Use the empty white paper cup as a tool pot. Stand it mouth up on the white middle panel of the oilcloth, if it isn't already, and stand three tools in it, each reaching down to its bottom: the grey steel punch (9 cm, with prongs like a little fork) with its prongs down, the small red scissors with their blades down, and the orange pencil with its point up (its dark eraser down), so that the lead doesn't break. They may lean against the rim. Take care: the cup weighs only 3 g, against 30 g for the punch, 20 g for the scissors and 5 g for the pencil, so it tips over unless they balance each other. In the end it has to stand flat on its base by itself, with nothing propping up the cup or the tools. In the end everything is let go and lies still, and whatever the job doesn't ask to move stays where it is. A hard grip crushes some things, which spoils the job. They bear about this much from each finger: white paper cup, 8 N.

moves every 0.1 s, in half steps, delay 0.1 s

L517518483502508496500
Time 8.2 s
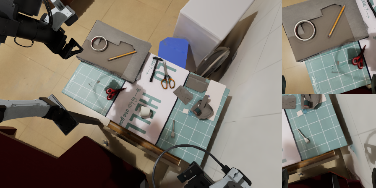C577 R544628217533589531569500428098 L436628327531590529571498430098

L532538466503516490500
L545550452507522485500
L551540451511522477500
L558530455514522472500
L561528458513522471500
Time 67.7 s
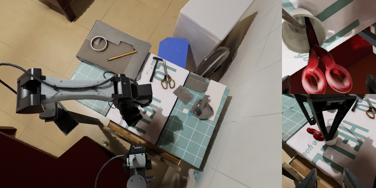C577 R493672236490551585599500512032 L483682264501592461556467424086

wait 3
L500484517
L499466536
L497466564505502496500
L498472578510506493500
L492486588512510493500
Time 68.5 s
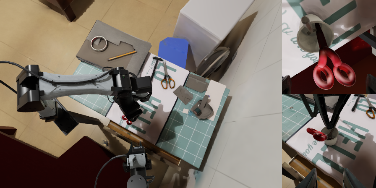C577 R493672236490551585599500512032 L483679270503592461556466425086

L493492565512510496500
L495494568516512495487
L497498574516514495487
L496500590519512496493
L498500576515510497500
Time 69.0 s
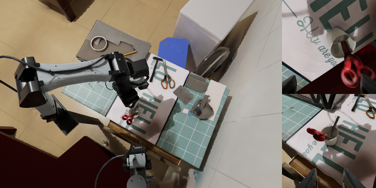C577 R493672236490551585599500512032 L482678285505594466552468421074

L497502574516512498487
L497502577516514498487
L497502591516512498493
L496500575514510499500
L494500574514510499487
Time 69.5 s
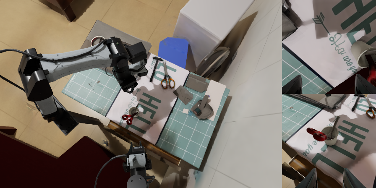C577 R493672236490551585599500512032 L481679301507596473549473417061

L496502575516512501487
L496502590516512501493
L496504575514510502500
L493504575514512502486
L493502575515514504486
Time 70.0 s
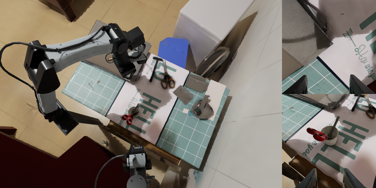C577 R493672236490551585599500512032 L481680315508597479546478414046

L495502588517514503493
L494502574514510502500
L492504573514510505487
L493504572515512507487
L495504578515512507493
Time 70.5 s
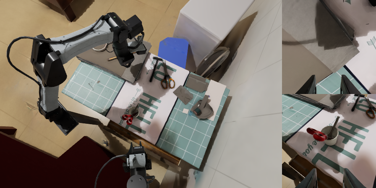C577 R493672236490551585599500512032 L480681330507599485541484410026

L490506571515510507500
L489504560514512509500
L491502549514512509500
L495500541514512509500
L493502535512510509500
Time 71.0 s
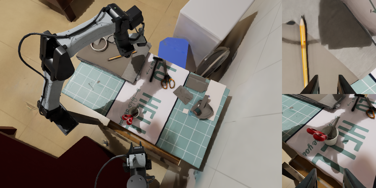C577 R493672236490551585599500512032 L480682342505600492536491407023

L494502532512508509500
L495502531509506508500
L496502528509506508500
L496500528510506507500
L493500525510506507500
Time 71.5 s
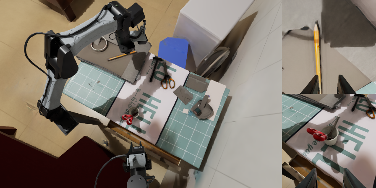C577 R493672236490551585599500512032 L480683347502600497532496405023

L494500519508504507500
L497500517506502505500
L497500512
L497500510
L497500510
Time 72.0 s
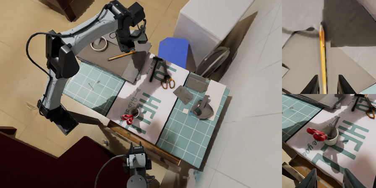C577 R493672236490551585599500512032 L480683348500600498530499405023

L497500510
L498500507
L498500504
hold
hold
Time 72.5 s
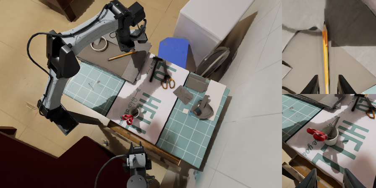C577 R493672236490551585599500512032 L480683349499600500530500405023

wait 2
L500522500
L498540501
L498546501
L500544503
L505536506
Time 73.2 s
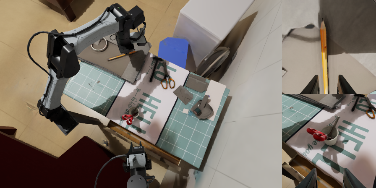C577 R493672236490551585599500512032 L478687349497600499530500405023

L504536505
L504532505
L504522505
L501524502
L500524500
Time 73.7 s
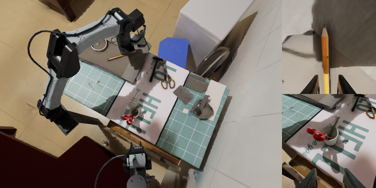C577 R493672236490551585599500512032 L479692349498600500530500405023

L497528500
L498528501
L498526501
L499520498
L499514498
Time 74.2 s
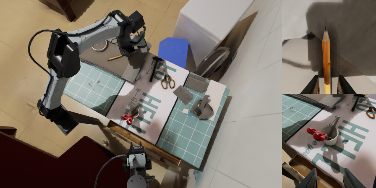C577 R493672236490551585599500512032 L479695350498600500530500405023

L499510498
L498510497
L498510497
L498508497
hold
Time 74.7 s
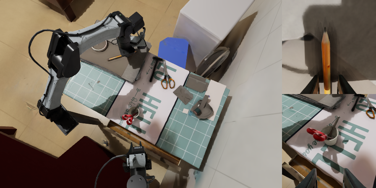C577 R493672236490551585599500512032 L479696349498600500530500405023

hold
hold
hold
hold
L500498500500498500478
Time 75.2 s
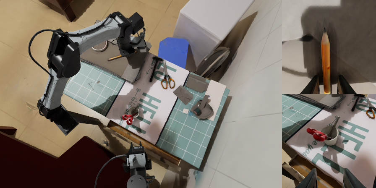C577 R493672236490551585599500512032 L479697349498600500530500405023

L500498500500498500478
L500498500500498500493
L500498500500498500494
L500498500500498500494
L500498500500498500494
L502480496498504491494
L505462494498508484494
L509440478496516471494
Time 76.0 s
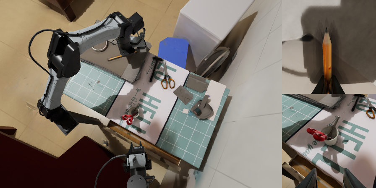C577 R493672236490551585599500512032 L479697349499600500530500405007

L517420465495522459494
L531398445496528451494
L549388432497530442494
L561388413498532440494
L563392399496532441494
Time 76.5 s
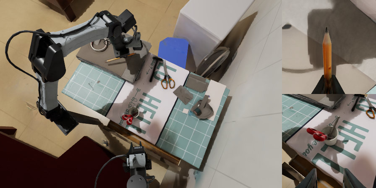C577 R493672236490551585599500512032 L478687341516598494520491402007

L563404397497532445494
L561412403498528450494
L555418413497526452494
L543436441498518464494
L542436439498518464494
